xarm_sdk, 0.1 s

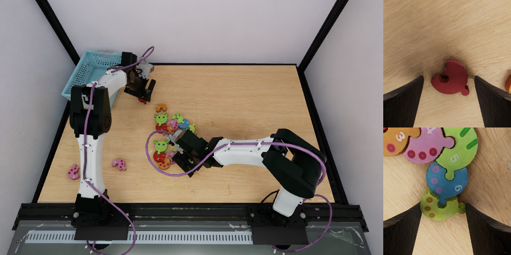R 195 -4 17, 30 37 -88, 78 -63 0, 61. L 534 227 20, 44 -22 -87, -45 -89 0, 73. Camera -119 -3 849, 50 0 -86, 0 -100 0
right.set_servo_cartesian([194.5, -3.9, 17.3, 180.0, -28.2, 50.8])
right.set_gripper_position(580)
left.set_servo_cartesian([534.5, 227.3, 19.8, -179.9, -29.6, -26.9])
left.set_gripper_position(692)

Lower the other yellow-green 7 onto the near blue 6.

right.set_servo_cartesian([194.6, -2.2, 19.2, 180.2, -28.6, 51.1])
right.set_gripper_position(824)
left.set_gripper_position(691)
